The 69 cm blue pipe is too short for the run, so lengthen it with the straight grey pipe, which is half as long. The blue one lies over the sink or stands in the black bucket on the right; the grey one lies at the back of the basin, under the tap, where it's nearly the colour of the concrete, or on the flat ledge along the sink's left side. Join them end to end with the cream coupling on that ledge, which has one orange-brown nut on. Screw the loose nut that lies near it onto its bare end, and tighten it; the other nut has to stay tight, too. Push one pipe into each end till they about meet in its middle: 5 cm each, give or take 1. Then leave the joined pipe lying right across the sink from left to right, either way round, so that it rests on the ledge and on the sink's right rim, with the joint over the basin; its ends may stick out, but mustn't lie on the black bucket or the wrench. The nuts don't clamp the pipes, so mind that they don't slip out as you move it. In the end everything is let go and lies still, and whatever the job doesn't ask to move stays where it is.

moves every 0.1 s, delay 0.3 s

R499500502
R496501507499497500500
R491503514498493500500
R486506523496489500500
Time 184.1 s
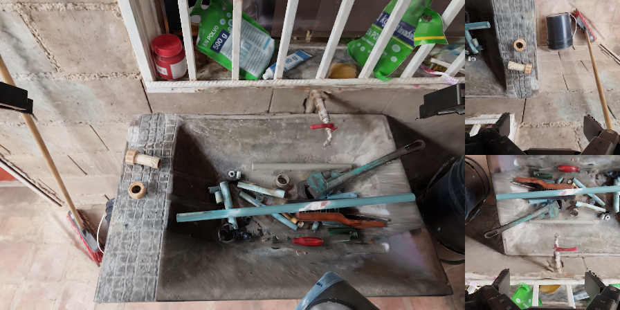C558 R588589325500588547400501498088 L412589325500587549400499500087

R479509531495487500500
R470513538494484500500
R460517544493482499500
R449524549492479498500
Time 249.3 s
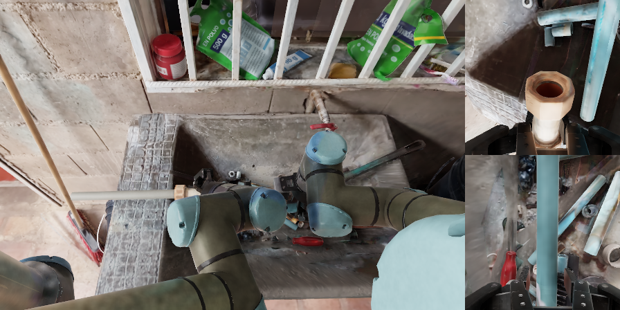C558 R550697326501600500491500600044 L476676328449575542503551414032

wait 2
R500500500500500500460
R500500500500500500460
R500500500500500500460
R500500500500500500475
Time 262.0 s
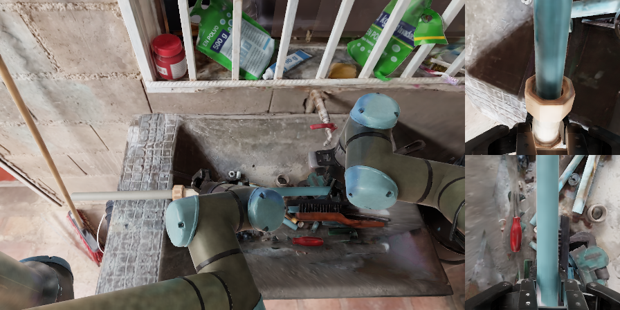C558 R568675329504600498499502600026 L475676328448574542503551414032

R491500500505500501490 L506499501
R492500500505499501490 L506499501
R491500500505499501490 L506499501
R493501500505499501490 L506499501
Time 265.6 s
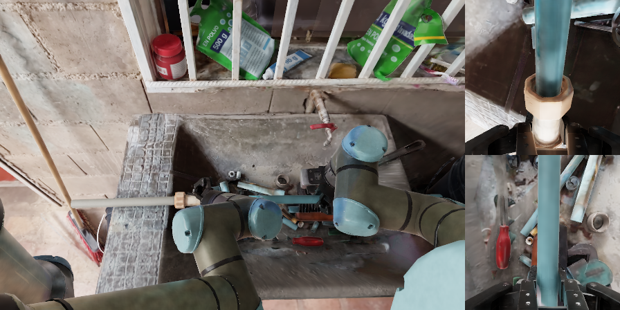C558 R565690329500600507498493600026 L474687328446573542502551414032

R499503500 L499503500
R499503500 L499503500
R499503500 L499502500
R499502500
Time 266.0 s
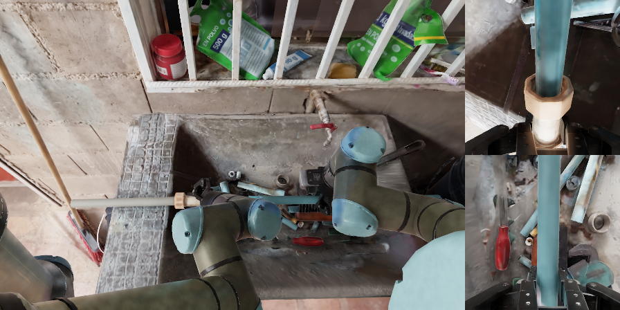C558 R564691329500600507498493600026 L474688328446573542502551414032

R499502500 L499502500
R499503500 L499503500
R498503500 L498503500
R498503500 L498503500
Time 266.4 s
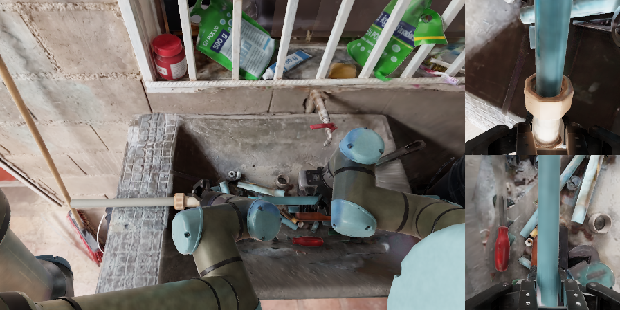C558 R564692330500600507498493600026 L474689328446573542502551414032

R498503500 L498502500
R499503500 L499503500
R499502500
hold
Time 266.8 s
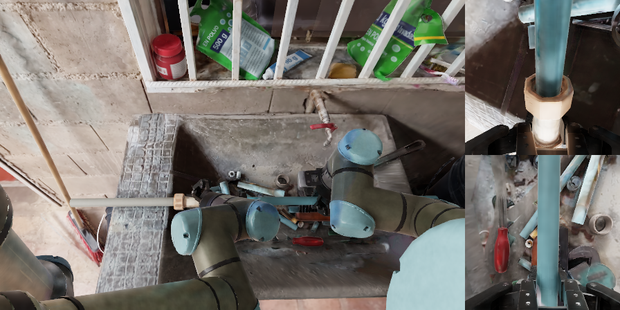C558 R564692330500600507498493600026 L473690328446573542502551414032

hold
hold
R499500500501500501490
R498500500502500501490
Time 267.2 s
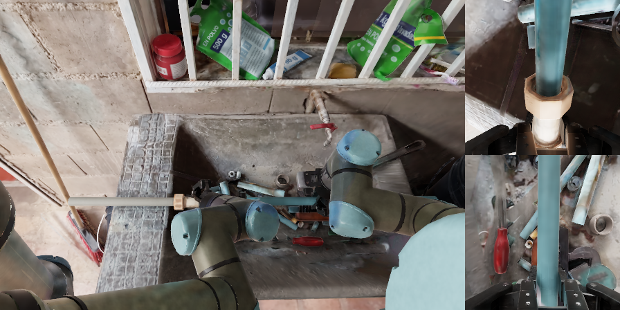C558 R563693330500600507498493600026 L473690328446573542502551414032

R497500500503500501490
R497499501504500500490
R497499501504500500490
R498499501504500500490
R498500501
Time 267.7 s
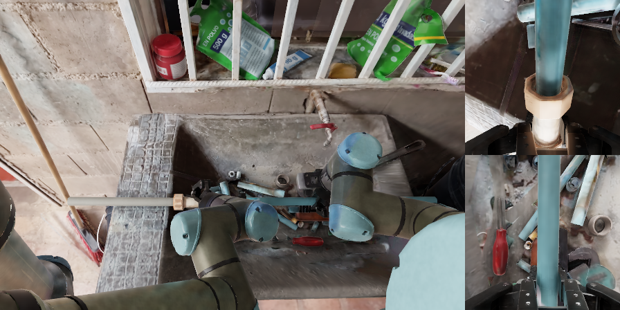C558 R563693330499600510498490600026 L473690328446573542502551414032

hold
hold
hold
hold
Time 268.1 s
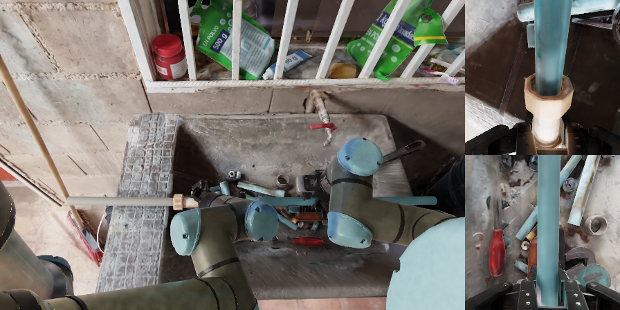C558 R563693330500599513498487599026 L473690328446573542502551414032

L501499500500500500514
L501499500500500500510
L501499500500500500510
L501499501500500500505
hold
